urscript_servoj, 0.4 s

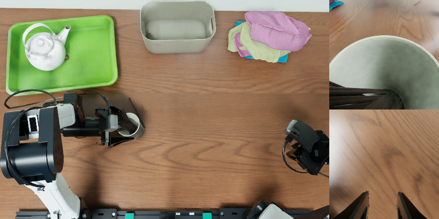R joints -42 77 56 -70 -19 -91, 187 -352 129, 21 24 -95, 74 -67 -1, 25. L joints 6 114 48 -37 77 103, 275 119 64, 6 -97 -23, -100 -7 0, 66. Camera 44 39 904, 33 -3 -94, -1 -100 3
servoj([-0.7401, 1.3439, 0.9805, -1.2235, -0.3281, -1.5867]) # right
rq_move(185) # right
servoj([0.1023, 1.9981, 0.8390, -0.6392, 1.3366, 1.8010]) # left
rq_move(70) # left

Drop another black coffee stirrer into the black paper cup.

servoj([-0.8362, 1.4993, 1.1379, -1.2095, -0.0595, -1.7496]) # right
rq_move(182) # right
rq_move(72) # left
